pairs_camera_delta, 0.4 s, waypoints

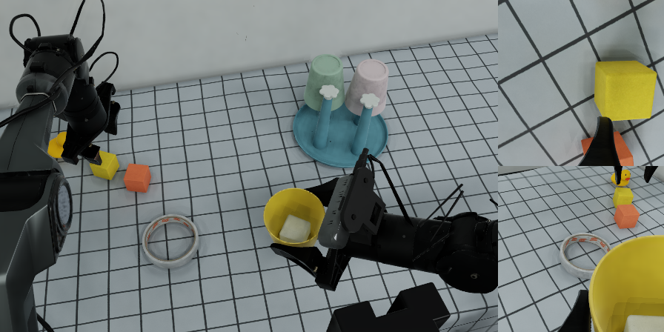R 55 72 635, -82 -8 56, 38 -81 44, 72. L -250 -37 842, 1 46 89, 30 -85 44, 54. Camera 730, 0 -60 -80

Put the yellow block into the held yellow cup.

R: position x=+0 y=+0 z=+0 grip=-7 | L: position x=-8 y=+25 z=+34 rotation rx=-3.1 ry=-0.2 rz=+0.5 grip=+1
